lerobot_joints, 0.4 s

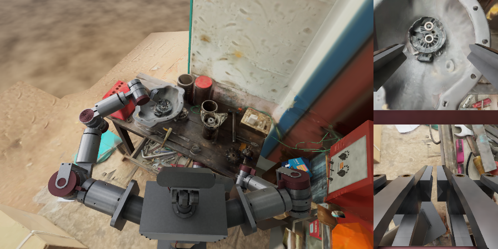R joints 139 -109 -145 -74 21 78 21, 209 126 -26, 28 50 -82, 87 -49 1, 6. L joints -10 72 -10 -62 -78 79 -36, 616 181 252, 44 -20 -87, -43 -90 0, 82. Camera -188 5 1208, 56 0 -83, 3 -100 2
{"right_j1.pos": 139.2, "right_j2.pos": -109.1, "right_j3.pos": -144.6, "right_j4.pos": -74.3, "right_j5.pos": 20.7, "right_j6.pos": 77.9, "right_j7.pos": 20.5, "right_grip.pos": 7, "left_j1.pos": -10.1, "left_j2.pos": 71.6, "left_j3.pos": -9.8, "left_j4.pos": -62.1, "left_j5.pos": -77.7, "left_j6.pos": 78.5, "left_j7.pos": -35.8, "left_grip.pos": 99}

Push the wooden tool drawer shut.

{"right_j1.pos": 140.3, "right_j2.pos": -108.3, "right_j3.pos": -143.3, "right_j4.pos": -73.9, "right_j5.pos": 20.2, "right_j6.pos": 80.0, "right_j7.pos": 22.0, "right_grip.pos": 7, "left_j1.pos": -10.1, "left_j2.pos": 71.6, "left_j3.pos": -9.8, "left_j4.pos": -62.1, "left_j5.pos": -77.7, "left_j6.pos": 78.5, "left_j7.pos": -35.8, "left_grip.pos": 100}
